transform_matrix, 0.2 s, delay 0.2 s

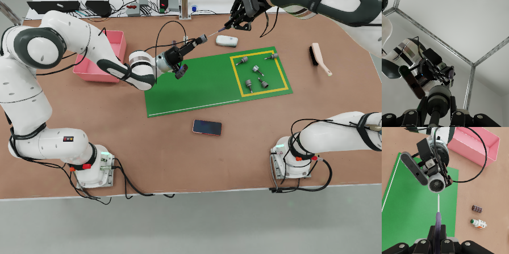R 446 -159 431, 13 59 -80, 91 25 34, 10. L 430 -45 374, 11 -82 56, 80 -26 -54, 32. Camera -174 26 1018, 31 -2 -95, -4 -100 1
right matrix: -0.395 0.909 0.135 0.446 0.772 0.249 0.585 -0.159 0.498 0.335 -0.800 0.431; gripper: 0.010
left matrix: -0.587 0.803 0.107 0.430 -0.505 -0.259 -0.823 -0.045 -0.633 -0.537 0.557 0.374; gripper: 0.032

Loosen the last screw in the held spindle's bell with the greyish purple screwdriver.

right matrix: -0.420 0.907 0.012 0.451 0.696 0.314 0.645 -0.193 0.582 0.279 -0.764 0.414; gripper: 0.000
left matrix: -0.573 0.811 0.122 0.433 -0.512 -0.237 -0.825 -0.041 -0.640 -0.535 0.551 0.370; gripper: 0.000
